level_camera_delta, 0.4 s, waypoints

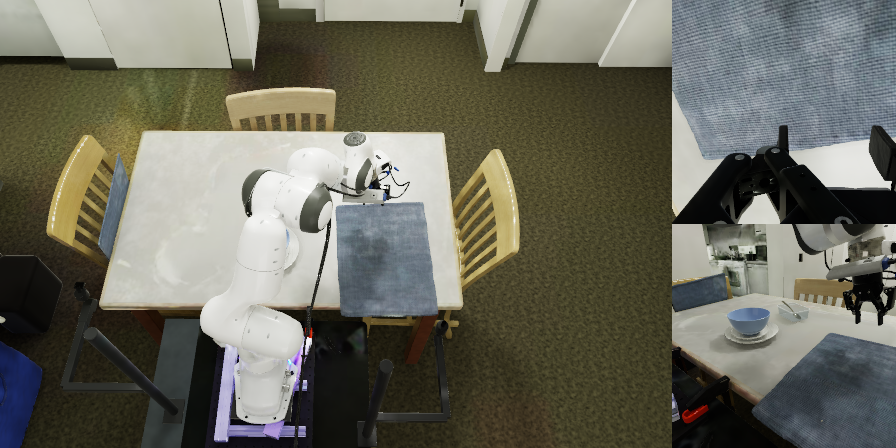R 142 1472 1036, 23 97 2, -95 22 24, 60. Camera 1563, 1 84 54, 100 -1 0

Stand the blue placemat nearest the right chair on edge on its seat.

R450463377523547550500
